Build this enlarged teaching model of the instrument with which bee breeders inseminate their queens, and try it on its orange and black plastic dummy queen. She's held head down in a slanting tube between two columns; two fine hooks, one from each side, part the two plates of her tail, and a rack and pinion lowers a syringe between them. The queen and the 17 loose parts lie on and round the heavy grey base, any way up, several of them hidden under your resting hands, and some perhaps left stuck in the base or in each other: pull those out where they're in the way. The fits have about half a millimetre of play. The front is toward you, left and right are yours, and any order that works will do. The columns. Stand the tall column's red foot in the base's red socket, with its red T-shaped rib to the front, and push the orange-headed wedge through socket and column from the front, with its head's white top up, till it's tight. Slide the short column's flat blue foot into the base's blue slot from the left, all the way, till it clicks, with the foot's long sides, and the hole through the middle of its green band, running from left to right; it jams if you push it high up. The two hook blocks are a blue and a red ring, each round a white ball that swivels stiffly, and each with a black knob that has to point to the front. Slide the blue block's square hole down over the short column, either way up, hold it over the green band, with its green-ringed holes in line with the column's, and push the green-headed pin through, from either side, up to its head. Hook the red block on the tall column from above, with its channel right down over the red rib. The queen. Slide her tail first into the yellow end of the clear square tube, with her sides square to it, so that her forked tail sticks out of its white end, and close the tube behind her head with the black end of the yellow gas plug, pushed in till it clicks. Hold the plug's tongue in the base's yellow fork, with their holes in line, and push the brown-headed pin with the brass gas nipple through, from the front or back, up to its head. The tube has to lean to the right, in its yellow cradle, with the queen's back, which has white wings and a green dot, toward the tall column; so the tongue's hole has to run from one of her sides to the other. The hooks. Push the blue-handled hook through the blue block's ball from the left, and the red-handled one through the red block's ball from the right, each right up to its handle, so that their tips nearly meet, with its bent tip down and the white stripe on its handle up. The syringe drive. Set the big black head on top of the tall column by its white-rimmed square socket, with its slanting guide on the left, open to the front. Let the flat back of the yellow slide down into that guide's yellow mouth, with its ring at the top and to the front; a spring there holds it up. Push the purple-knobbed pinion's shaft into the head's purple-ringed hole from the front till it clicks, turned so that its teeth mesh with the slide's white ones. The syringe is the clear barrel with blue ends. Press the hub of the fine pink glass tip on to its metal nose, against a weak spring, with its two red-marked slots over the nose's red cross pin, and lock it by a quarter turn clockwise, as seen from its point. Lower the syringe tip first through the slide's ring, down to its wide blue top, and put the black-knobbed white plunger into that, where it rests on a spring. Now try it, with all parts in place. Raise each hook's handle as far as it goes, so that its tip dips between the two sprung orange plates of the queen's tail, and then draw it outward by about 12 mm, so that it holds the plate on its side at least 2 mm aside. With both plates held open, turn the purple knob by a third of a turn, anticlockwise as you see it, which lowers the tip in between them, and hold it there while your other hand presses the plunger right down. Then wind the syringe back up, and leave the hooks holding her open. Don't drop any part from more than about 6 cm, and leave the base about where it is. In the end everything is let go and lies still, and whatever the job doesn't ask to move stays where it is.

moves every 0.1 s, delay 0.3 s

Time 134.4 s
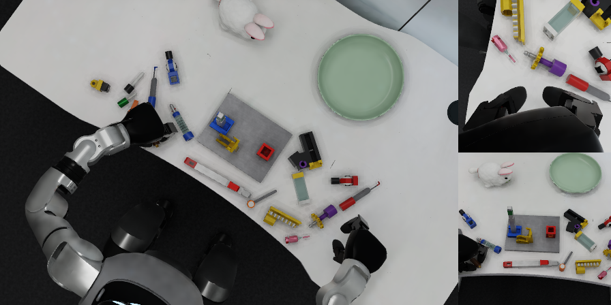C586 R564835225471594518551500586020e539800166 L461850280507599484594499533015e412806242

hold
hold
hold
L500492500
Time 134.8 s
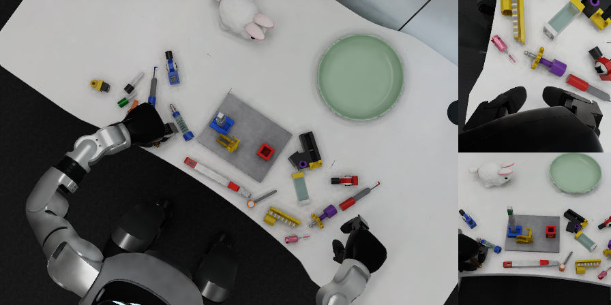C586 R564835225471594518551500586020e539800166 L461850280506598484594500533015e412805242

L500483500
L503482502501489498490
L507485505502478497490
L506490506502481498490
L503491507503490499490
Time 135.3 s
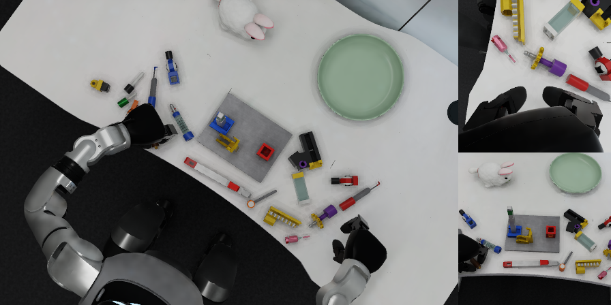C586 R564835225471594518551500586020e539800166 L460848279504598482594503535015e411806242

L500494506503497499490
L501496504503499499490
L501497503
L501497503
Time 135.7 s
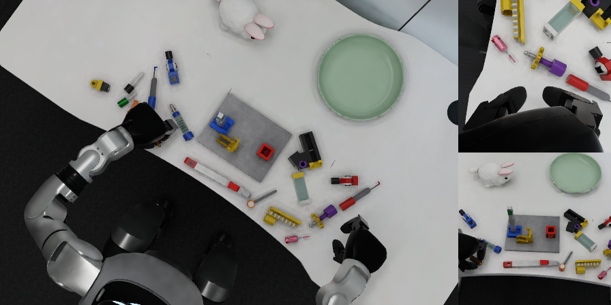C586 R564835225471594518551500586020e539800166 L462846279508598483587502549015e411807239

L501497502
L501498501
hold
hold
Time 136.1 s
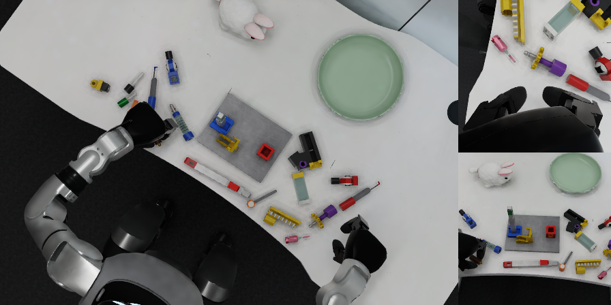C586 R564835225471594518551500586020e539800166 L462845280508599485587500549015e411807239

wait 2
L500504500
L500508500
L499508500
L499509499
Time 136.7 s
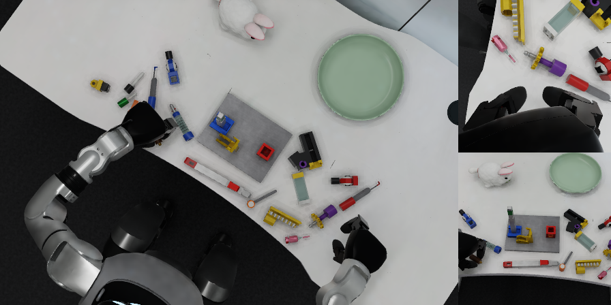C586 R564835225471594518551500586020e539800166 L462845280509599486587499550015e411807239

L499509499
L499508499
L500507499
L500508499
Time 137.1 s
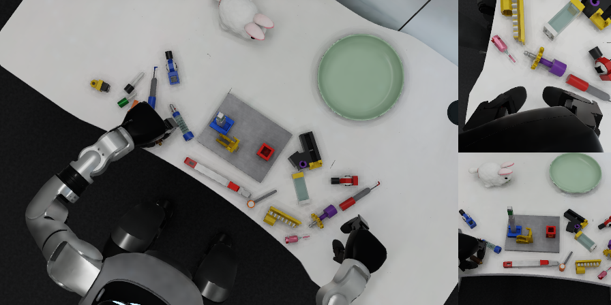C586 R564835225471594518551500586020e539800166 L462848280509599486587499550015e412808239

L500507500
L500504500
hold
hold
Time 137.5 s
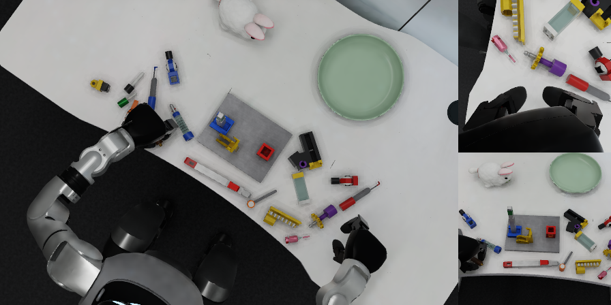C586 R564835225471594518551500586020e539800166 L462850280509599486586500550015e412809238

hold
L501501500500500500519
L500501500500500499519
L500501500499500500515
L498502499499500501510
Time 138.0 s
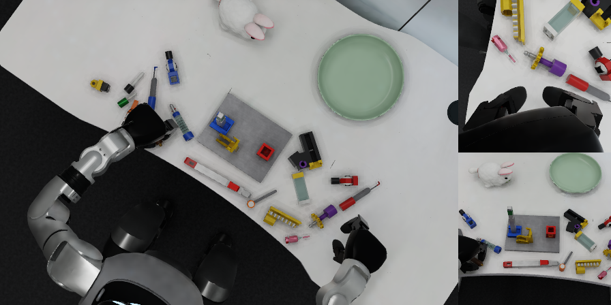C586 R564835225471594518551500586020e539800166 L462850280509599486587499550015e412809238

L498502499499500501508
L498502499499500501507
L498502499499499501506
L498502499499499501506
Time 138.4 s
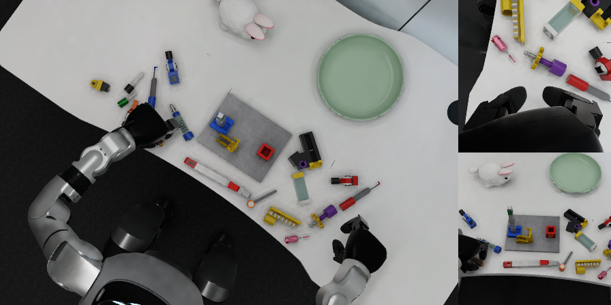C586 R564835225471594518551500586020e539800166 L462850280510599486587498549022e412809239

L498501499499499500506
L498501499499500500506
L498501500500500500506
L498501499500500501506
L498501500500500501506
L499501500500500501506
L499501499500500500506
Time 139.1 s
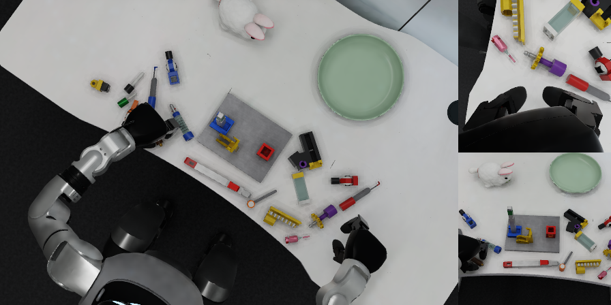C586 R564835225471594518551500586020e539800166 L462850280510598486587498549022e412809239

L499501499500500500506
L499501500500500500506
L499501500499500501506
L499501499499500501506
L499501500500500501506
L499501500500500501506
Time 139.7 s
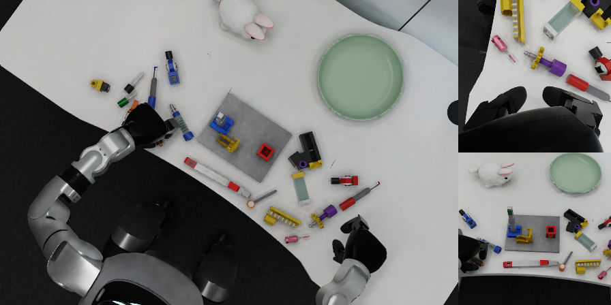C586 R564835225471594518551500586020e539800166 L462850280510598486587498550022e412808239

R494476510506507503509 L499494501500500501506
R488453519511513506509 L498486502500500500506
R470449523510515511506 L498479503500500500506
R455460519506513516506 L503473505502500497505
R445493521497503512506 L507455505503501496505
R442519524491494507505 L507440504503501496505
R439526526488490500505 L508452503503501495505
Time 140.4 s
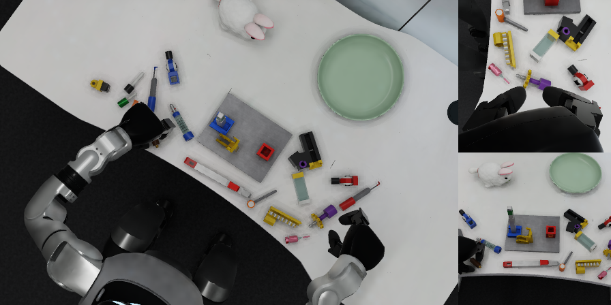C586 R556819233465588532563497578021e540800171 L459847280506598483586504550024e410807239

R436521525488489497505 L508473502502501495505
R433509521491490494505 L507487503503501496505
R432503516493491493505 L507490504503501496500
R438509516499492493505 L507490504504501496500
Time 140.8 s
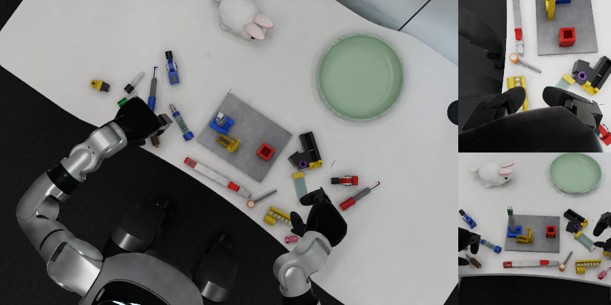C586 R534823243458588520555507584021e539802185 L459834280506598483586504551024e408804240

R447516521507493490505 L506490504504501496500
R467531517507496490505 L505492503503501497500
R489545508505501492505 L504495502
R501545500502503493505e465533472 L502498501
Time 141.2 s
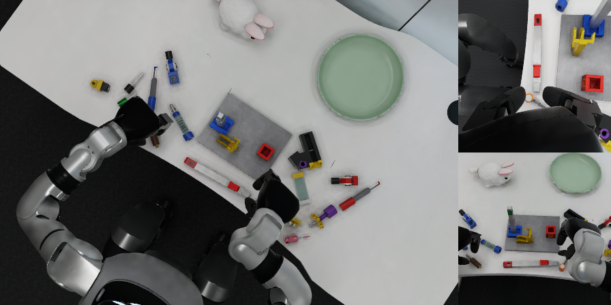C586 R510826250460591513544507589021e530807198 L460833281508598484586501550025e408804240

R501536498501503494505e471522478
R502517500501501495505
R500504503502499496505
R497498503502498498505
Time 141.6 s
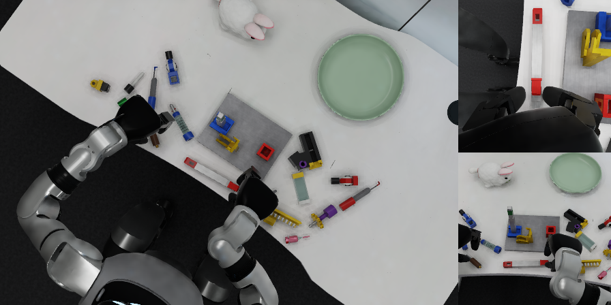C586 R508842250467593515548503587021e518817195 L461832281509599486587499550025e408804241

R495499502501498499505
R495498502501498500505
R495498502501498500505
R495498502501498499505
